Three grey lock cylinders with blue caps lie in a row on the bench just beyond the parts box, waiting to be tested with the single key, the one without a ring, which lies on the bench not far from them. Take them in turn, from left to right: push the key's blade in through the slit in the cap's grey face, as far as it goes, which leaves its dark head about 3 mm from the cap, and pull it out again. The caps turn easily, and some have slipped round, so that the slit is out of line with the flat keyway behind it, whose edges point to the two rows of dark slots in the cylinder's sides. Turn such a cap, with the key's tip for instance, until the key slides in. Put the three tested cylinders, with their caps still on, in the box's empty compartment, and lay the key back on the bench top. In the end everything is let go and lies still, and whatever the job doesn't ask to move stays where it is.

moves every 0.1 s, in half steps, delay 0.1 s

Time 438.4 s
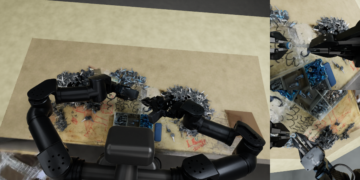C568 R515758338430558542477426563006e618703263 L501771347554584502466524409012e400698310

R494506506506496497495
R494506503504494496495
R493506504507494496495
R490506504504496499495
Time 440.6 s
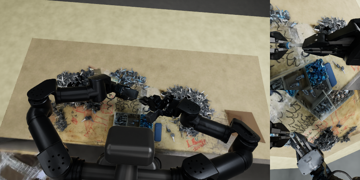C568 R512761341430558541471424558006e616705267 L501771347554584502466524409012e400698310

R499504501
R499506501482516510495 L503498497
R496506501465532521495 L503498497
R496506501457536525495 L504496496
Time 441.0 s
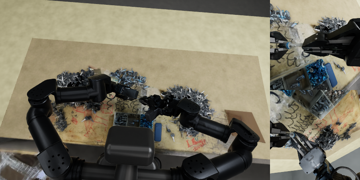C568 R512761341430558542480428567006e615706267 L500771347553584503466524409012e400698310

R494506500457536525495 L506496494
R494506500472524517495 L506496494
R493506501486512508495 L507496493
R491508503484514510495 L509494494
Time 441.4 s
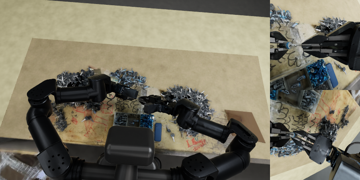C568 R511762342430558542505446584006e614708267 L500772348553585503467524409012e400698310

R489510503477518514495 L510494493
R490508501514488492495 L511492492
R494504503555456468495 L504498496
R497504503510490493495 L496504501
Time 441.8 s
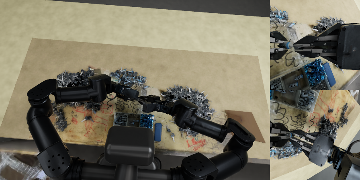C568 R509763342430558542501442582006e613710268 L502770347555584502466525409012e400698310

R499504501455536525495 L497504500
R496502504484514510495e492522494 L496502501
R494504503527478485495e496512496 L496502501
R491508503517488492495 L496502501
